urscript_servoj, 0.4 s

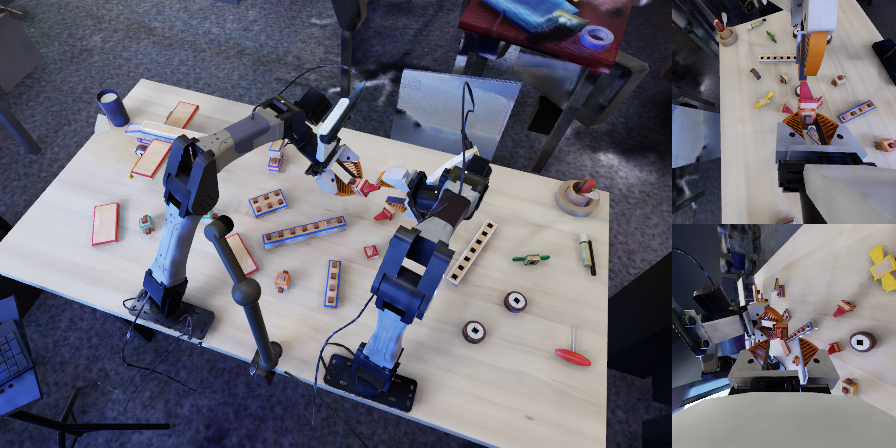R joints -13 100 83 -64 -62 1, 368 -162 207, 27 84 -47, 2 -50 -87, 58. L joints -23 124 113 -58 47 74, 394 -75 170, -7 -77 -64, -96 22 -16, 31. Camera -246 -248 1037, 51 17 -85, 32 -95 0
servoj([-0.2250, 1.7438, 1.4442, -1.1105, -1.0876, 0.0134]) # right
rq_move(101) # right
servoj([-0.4084, 2.1606, 1.9745, -1.0068, 0.8196, 1.2851]) # left
rq_move(173) # left

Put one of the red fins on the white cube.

servoj([-0.1417, 1.7184, 1.3506, -0.8900, -1.0664, 0.1588]) # right
rq_move(102) # right
rq_move(255) # left
